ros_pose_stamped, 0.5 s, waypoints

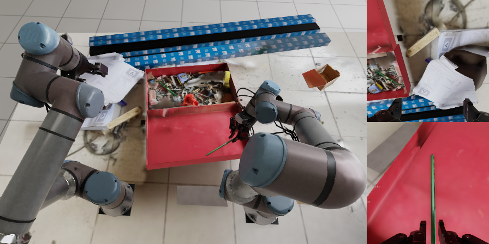R 295 -203 82, -31 32 -89, 81 57 -8, 20. L 371 388 410, 46 2 -89, -1 100 2, 88. Camera -168 24 1023, 50 2 -87, 5 -100 1
right_pose: {position: {x: 0.2950, y: -0.2026, z: 0.0823}, orientation: {x: -0.456, y: -0.860, z: -0.070, w: 0.219}}
right_gripper: {position: 0.0200}
left_pose: {position: {x: 0.3713, y: 0.3880, z: 0.4098}, orientation: {x: -0.002, y: 0.971, z: 0.009, w: 0.237}}
left_gripper: {position: 0.0875}

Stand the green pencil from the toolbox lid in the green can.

right_pose: {position: {x: 0.2959, y: -0.2022, z: 0.0712}, orientation: {x: -0.456, y: -0.860, z: -0.070, w: 0.219}}
right_gripper: {position: 0.0202}
left_gripper: {position: 0.0876}
